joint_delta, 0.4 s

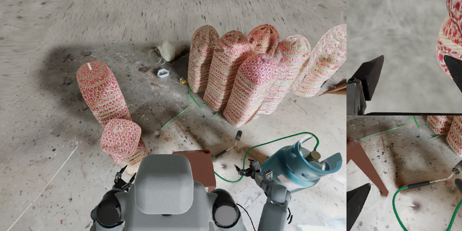R joints -113 62 84 114 25 -24 -57, 295 -449 375, 75 31 -59, 37 -93 -2, 101. L joints 113 -77 -50 -100 122 38 -76, 230 229 424, 73 -56 38, 64 77 -9, 75. Camera -94 -25 1537, 53 0 -85, 0 -100 0

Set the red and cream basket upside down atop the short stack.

L514490505492501508495526
